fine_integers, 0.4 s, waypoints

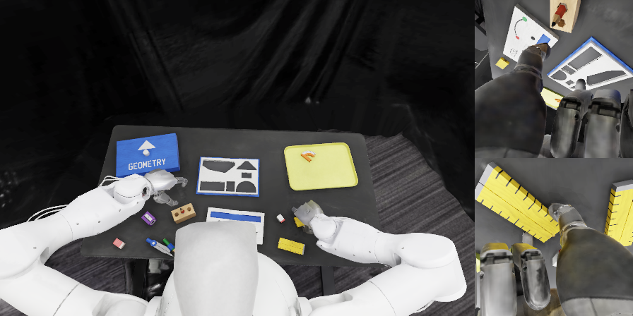R 337 -296 12, 6 -17 -98, -95 -30 0, 43, tips -48 -71 200, -47 -123 200, -22 -77 99, -3 -78 93, 16 -85 82. L 409 191 154, -6 -20 -98, 96 -29 0, 59, tips -55 59 200, -56 129 199, -28 75 100, -8 77 94, 9 86 86. Camera 78 -28 1154, 43 -1 -90, -1 -100 0
33712,-29594,1238,24445,-17962,2200,4259,-4819,-7126,20022,-4703,-12328,19993,-2233,-7716,9862,-269,-7808,9298,1592,-8500,8246,40897,19096,15361,24152,17848,-2559,5929,-5519,5916,20021,-5588,12860,19927,-2758,7488,9991,-783,7683,9411,937,8596,8614

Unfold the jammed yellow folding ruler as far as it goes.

33690,-29631,1119,24450,-17943,2151,2986,-4719,-7325,19972,-4631,-12143,19964,-2234,-7718,9860,-269,-7809,9297,1592,-8500,8246,40883,19093,15359,24136,17850,-2557,6111,-5503,5952,20020,-5560,12790,19924,-2758,7488,9991,-778,7676,9419,935,8599,8612
